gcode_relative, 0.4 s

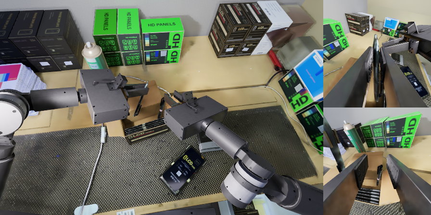R 602 26 189, 78 47 -41, 42 -88 -22, 31. L 603 119 232, 35 -86 -37, -90 -42 13, 10. Camera 334 91 630, 46 -6 -89, -5 -100 4

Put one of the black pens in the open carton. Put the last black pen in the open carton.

T1 G91 G1 X-4.0 Y-6.2 Z5.4 A0.0 B-0.1 C0.1 S30.2
T2 G91 G1 X4.2 Y-8.7 Z-16.0 A0.1 B0.1 C0.1 S0.0
